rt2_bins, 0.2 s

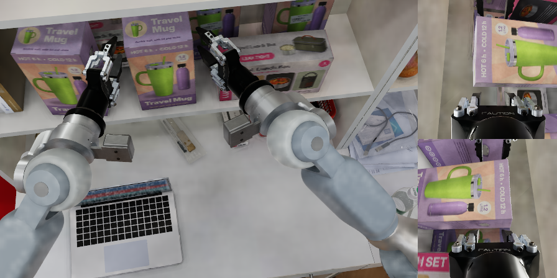R 699 -1 527, 88 45 -16, 17 1 98, 47. L 690 162 532, 95 -27 -16, -17 -1 -98, 46. Camera 169 40 1172, 44 -5 -90, -11 -99 0

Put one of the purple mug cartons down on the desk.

0 127 139 128 127 128 128 141 128 117 128 128 128 128 141
